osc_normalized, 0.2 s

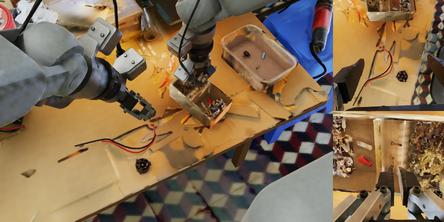R 529 -124 35, 3 -10 -99, 94 34 -1, 11. L 430 91 225, 16 -44 -88, -94 -34 0, 79. Camera 29 231 845, 48 -25 -84, -45 -89 0

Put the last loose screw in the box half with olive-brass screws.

[-0.003, -0.008, 0.129, -0.001, -0.004, 0.000, 0.71, 0.000, 0.000, 0.000, 0.000, 0.000, 0.000, -0.60]
